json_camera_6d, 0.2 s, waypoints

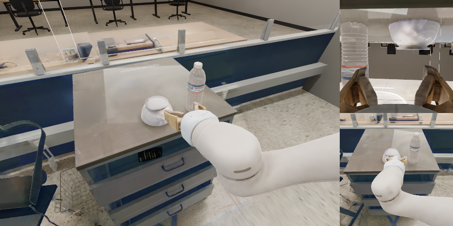R 33 -9 520, -34 -37 87, -94 24 -26, 85. Camera 432, 0 -76 -65
{"arm": {"position": [0.033, -0.009, 0.520], "rotation": [0.112, 0.898, 0.425, -0.935, 0.240, -0.261], "gripper": 0.085}}

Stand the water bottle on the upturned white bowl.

{"arm": {"position": [0.093, -0.043, 0.522], "rotation": [0.080, 0.885, 0.458, -0.950, 0.207, -0.233], "gripper": 0.106}}
